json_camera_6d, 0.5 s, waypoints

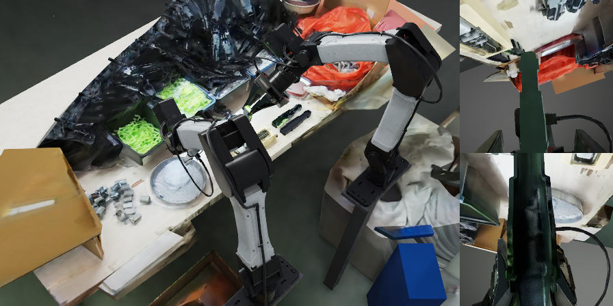R 51 -115 1268, -72 66 24, 60 75 -26, 18. L -11 -70 1277, 61 -25 75, -57 -80 20, 43. Camera 1083, 1 -61 -79
{"right": {"position": [0.051, -0.115, 1.268], "rotation": [0.353, 0.041, 0.935, 0.603, 0.754, -0.261], "gripper": 0.018}, "left": {"position": [-0.011, -0.070, 1.277], "rotation": [-0.547, 0.553, 0.628, -0.572, -0.795, 0.201], "gripper": 0.043}}

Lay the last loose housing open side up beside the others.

{"right": {"position": [0.075, -0.145, 1.323], "rotation": [0.675, -0.426, 0.603, 0.681, 0.674, -0.286], "gripper": 0.010}, "left": {"position": [-0.021, -0.080, 1.253], "rotation": [-0.558, 0.507, 0.657, -0.560, -0.814, 0.153], "gripper": 0.044}}
